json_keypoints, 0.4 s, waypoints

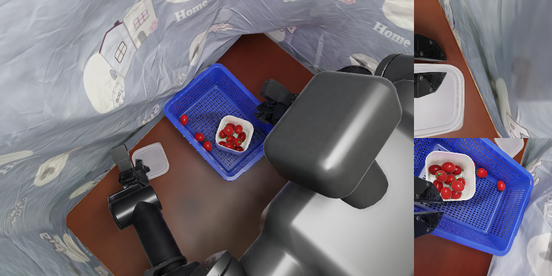R 222 -179 199, 47 15 -87, 35 -94 3, 13. L 434 206 20, 44 -20 -88, -42 -91 0, 17. Camera 122 172 1273, 15 -16 -98, -73 -68 0
{"right": {"points": [165.5, -197.0, 302.6, 216.7, -163.4, 198.2, 228.1, -194.0, 199.0]}, "left": {"points": [381.7, 230.2, 125.6, 426.6, 189.2, 20.5, 442.0, 222.9, 20.5]}}

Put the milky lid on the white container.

{"right": {"points": [165.4, -197.1, 302.6, 216.8, -163.8, 198.2, 228.0, -193.5, 199.0]}, "left": {"points": [379.9, 229.4, 139.2, 426.8, 195.4, 33.6, 435.4, 213.5, 33.5]}}
